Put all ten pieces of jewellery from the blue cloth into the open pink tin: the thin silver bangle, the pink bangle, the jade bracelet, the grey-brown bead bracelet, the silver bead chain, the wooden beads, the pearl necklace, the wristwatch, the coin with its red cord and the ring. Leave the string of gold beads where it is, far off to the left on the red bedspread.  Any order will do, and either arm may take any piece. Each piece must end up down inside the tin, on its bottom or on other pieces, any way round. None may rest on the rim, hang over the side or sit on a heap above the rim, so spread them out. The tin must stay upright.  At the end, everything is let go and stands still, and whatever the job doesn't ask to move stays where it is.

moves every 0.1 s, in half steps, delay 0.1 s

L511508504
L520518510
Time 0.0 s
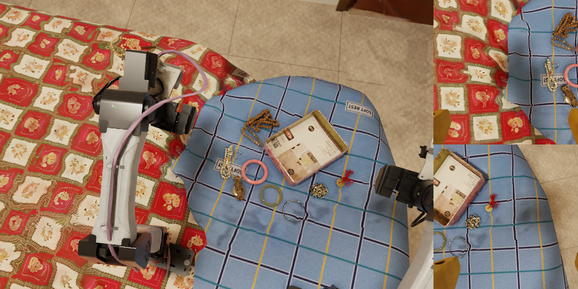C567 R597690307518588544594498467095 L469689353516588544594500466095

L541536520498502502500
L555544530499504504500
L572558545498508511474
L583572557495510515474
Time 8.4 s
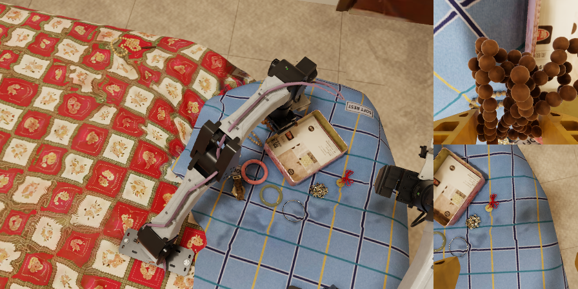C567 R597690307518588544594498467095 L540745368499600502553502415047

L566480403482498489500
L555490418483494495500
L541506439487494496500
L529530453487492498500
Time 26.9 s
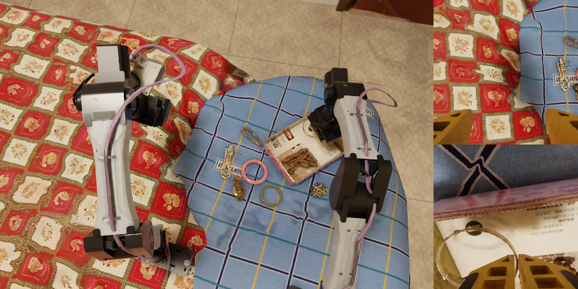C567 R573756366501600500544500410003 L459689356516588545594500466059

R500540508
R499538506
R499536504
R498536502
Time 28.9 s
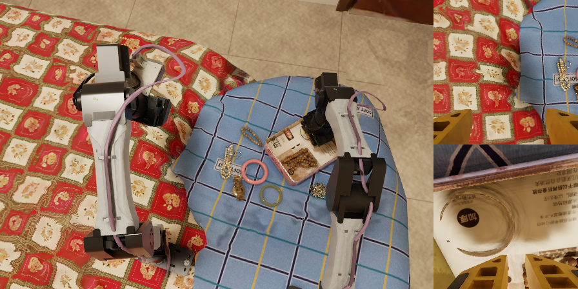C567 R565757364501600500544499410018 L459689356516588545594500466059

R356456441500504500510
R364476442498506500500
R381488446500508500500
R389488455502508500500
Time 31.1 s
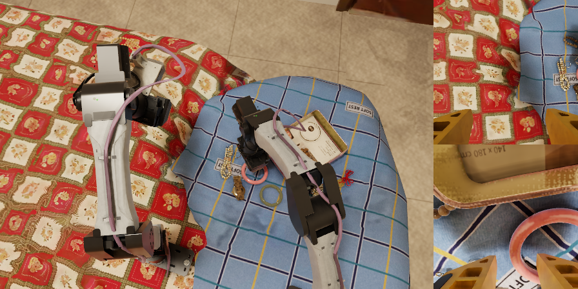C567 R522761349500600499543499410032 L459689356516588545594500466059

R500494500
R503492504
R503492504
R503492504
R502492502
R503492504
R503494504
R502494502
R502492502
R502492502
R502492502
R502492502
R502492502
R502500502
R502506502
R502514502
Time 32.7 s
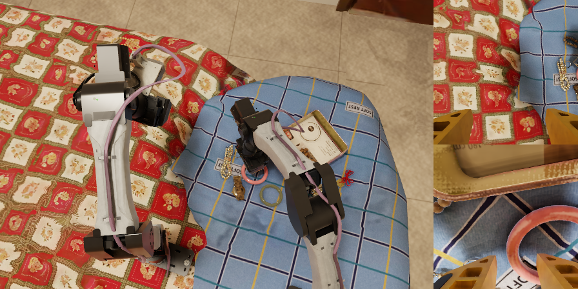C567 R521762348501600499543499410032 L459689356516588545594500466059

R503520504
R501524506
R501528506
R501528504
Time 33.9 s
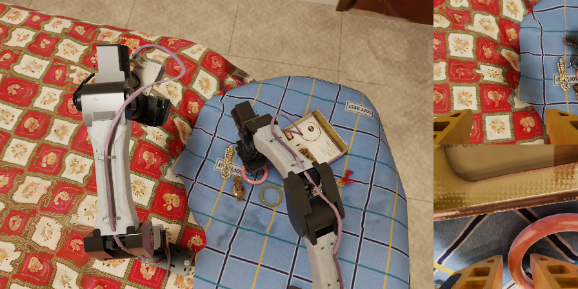C567 R521765349500600501543501410020 L459689356516588545594500466059

R504522497497500496494
R505522497495500497494
R504522497495500497494
R504522497495500497495
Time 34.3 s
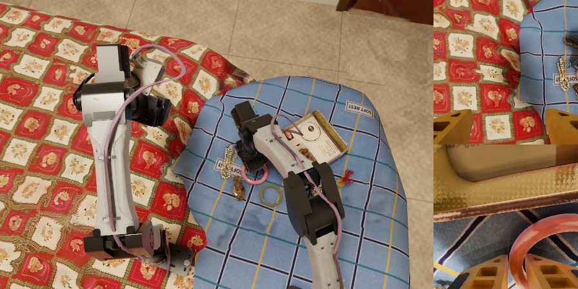C567 R521765349500600501543501410012 L459689356516588545594500466059

R504522497495500497495
R504522497496500499495
R504522497496500499495
R504494497498500498507
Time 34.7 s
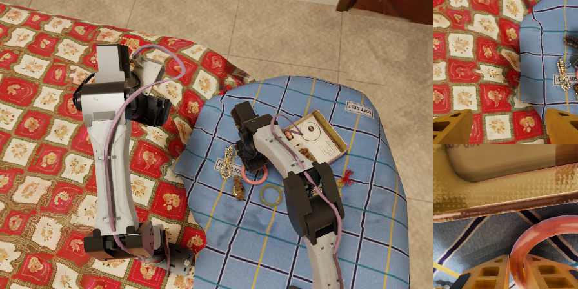C567 R521765349500600501543501410012 L459689356516588545594500466059

R504468497
R508434498
R511402502
R536370515500500500500
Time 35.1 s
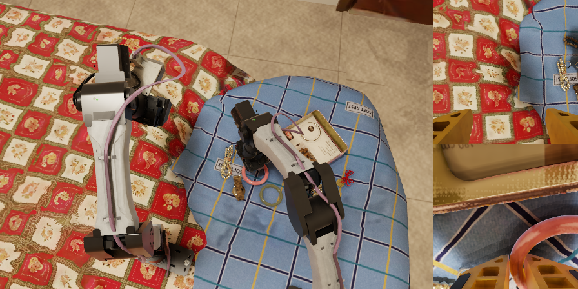C567 R521763348501600499543499410012 L459689356516588545594500466059

R562350522
R606364530
R643388532498498498500
R663428528495496497500
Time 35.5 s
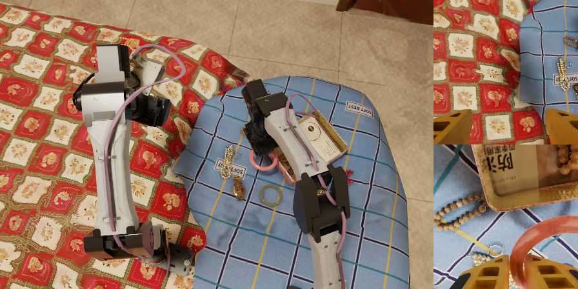C567 R530746355500600501541501409012 L459689356516588545594500466059

R661456529493492497500
R642488528493488497500
R628510527491486498500
R609526523489486498500
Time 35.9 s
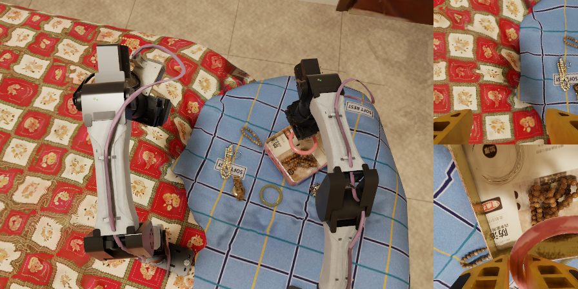C567 R556739362501600502538501408012 L459689356516588545594500466059

R596528521492486500500
R570534514494488499500
R555540507496488499500
R531540502498490500500
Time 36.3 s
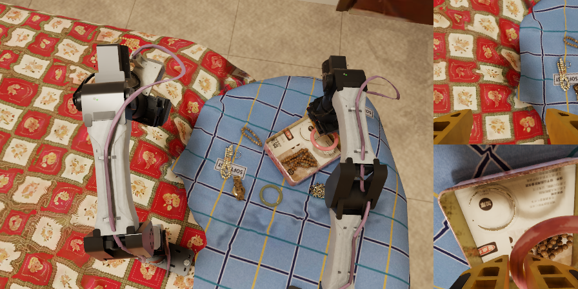C567 R571744366501600498540498408012 L459689356516588545594500466059

R519540504500492500500
R507530505500494500500
R506510509504494499500
R506502509504496499500
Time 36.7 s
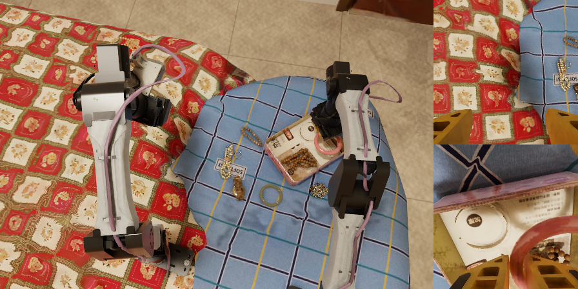C567 R573750366501600497541497409012 L459689356516588545594500466059

R505502505
R506502501
R506502501
R506502501
R506502501
R506502501
R506502501
R506502501
R506502501
R504502501
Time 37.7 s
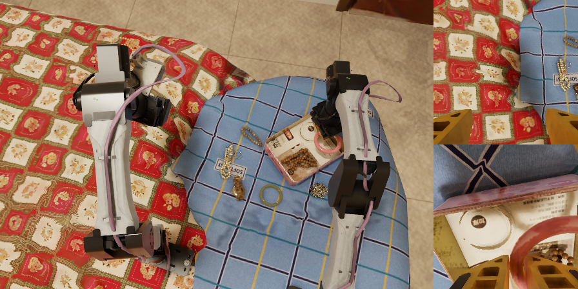C567 R573750366501600498542497409012 L459689356516588545594500466059

hold
R502514502
R502526502
R502548502
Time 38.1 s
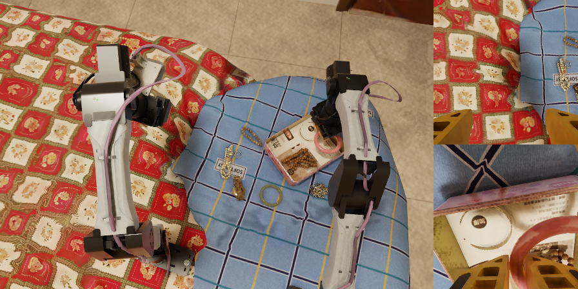C567 R573751366501600498543497410012 L459689356516588545594500466059

R502560502
R503548505
R504532511
R505522513506498499500
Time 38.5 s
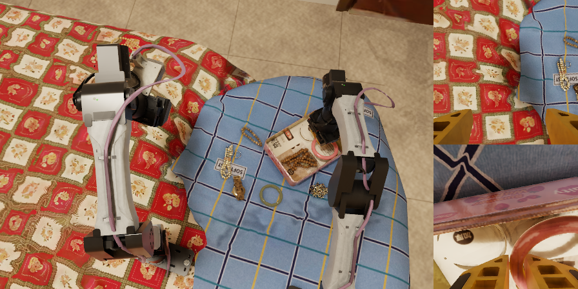C567 R573759365501600495543495410012 L459689356516588545594500466059

R504526509
R503532504
R502532502
R502526502
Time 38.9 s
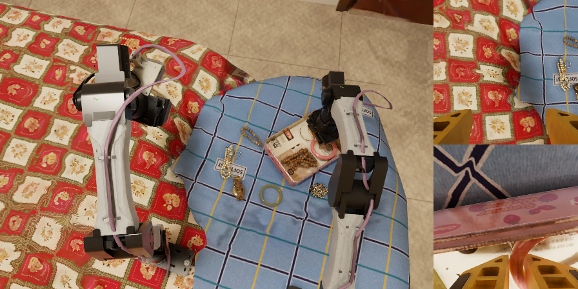C567 R573762366501600498543497410012 L459689356516588545594500466059

R502524502
R502516502500500500514
R502516500500500500511
R504516499500500500506
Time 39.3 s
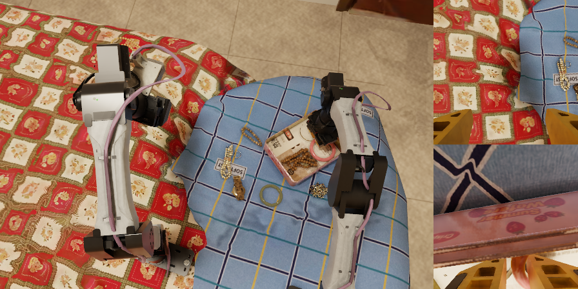C567 R573763367501600498543498410024 L459689356516588545594500466059

R504514497
R502510500
R502508500
R502490498
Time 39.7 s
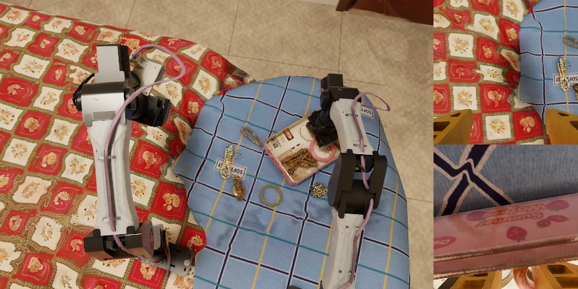C567 R573764366501600498543498410023 L459689356516588545594500466059

R502474498
R493444487498496500500
R488414480
R467400447502490500500
R443384420504484499500
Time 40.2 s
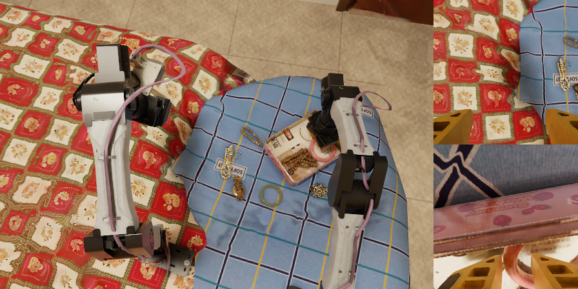C567 R573761364501600495543495410023 L459689356516588545594500466059

R419398390506478499507
R406424386510476500507
R407462384508478500500
R412482389508480500500
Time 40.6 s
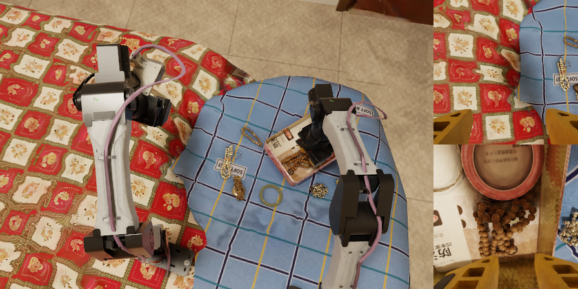C567 R560748344502600493554493416029 L459689356516588545594500466059

R421492404510484500500
R425494413511488502500
R437504431513492502500
R446518444513496502500
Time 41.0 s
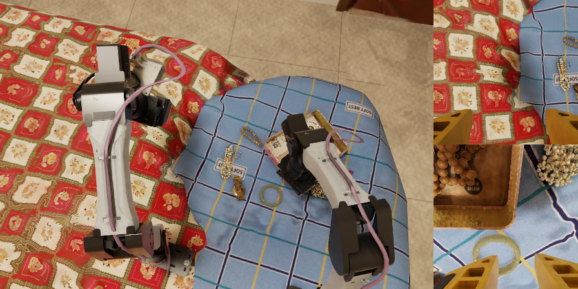C567 R546750323504600492565492424029 L459689356516588545594500466059

R462532463511500502500
R471540479511502502500
R484534499511506504500
R487528509511506504500
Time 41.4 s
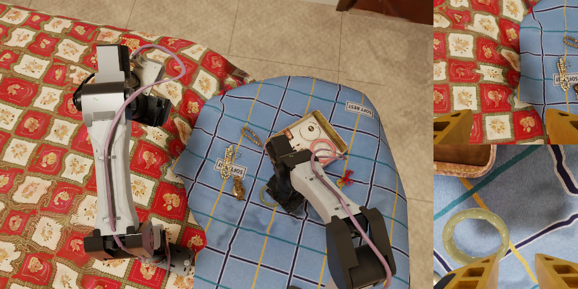C567 R541757315504600493567492426029 L459689356516588545594500466059

R493514514511504504500
R492506512507504503500
R495502505
R496500503
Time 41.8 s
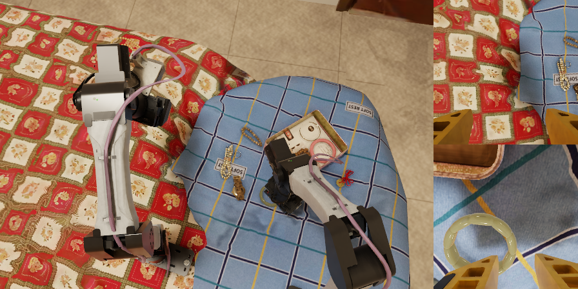C567 R541759317503600497566495425029 L459689356516588545594500466058

hold
hold
hold
hold
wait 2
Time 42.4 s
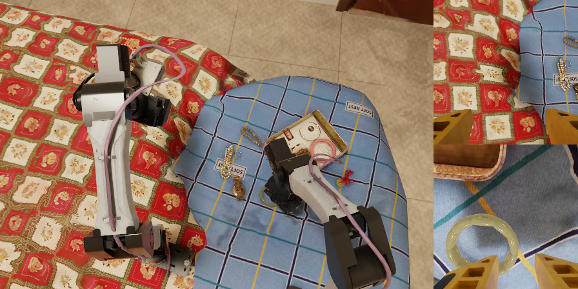C567 R541759317503600497565496424029 L459689356516588545594500466059

hold
hold
R497508496
R497516495
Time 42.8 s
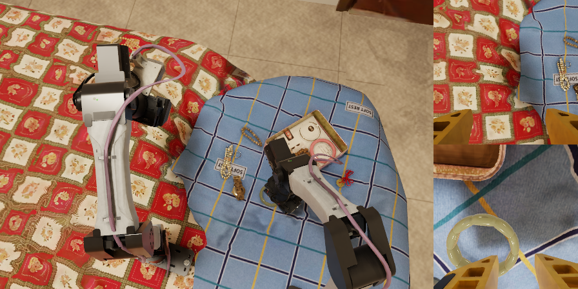C567 R541759317503600497565496424029 L459689356516588545594500466059

R499524494
R499530496
R500532500
R500532500
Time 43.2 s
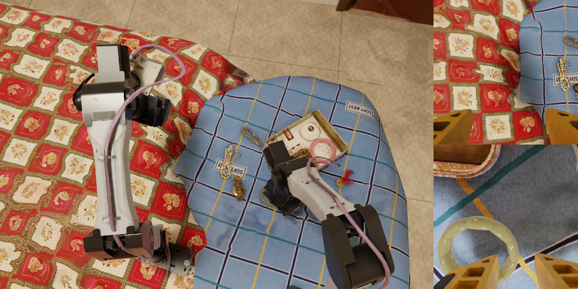C567 R540762316503600497565495424029 L459689356516588545594500466058

R498528502
R498524502
R498516502502500500495
R500516500500500500495
